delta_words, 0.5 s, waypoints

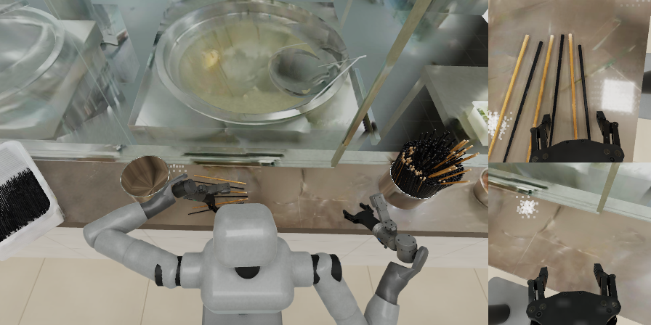R 461 1017 420, -28 58 77, 93 -3 36, 72. L -104 1166 515, 44 88 18, 20 10 -98, 72. Camera 1202, 2 85 53, 100 -2 0

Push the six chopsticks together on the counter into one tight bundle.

L left 2 down 5 near 1 tipaway 1 cw 1 tipleft 2
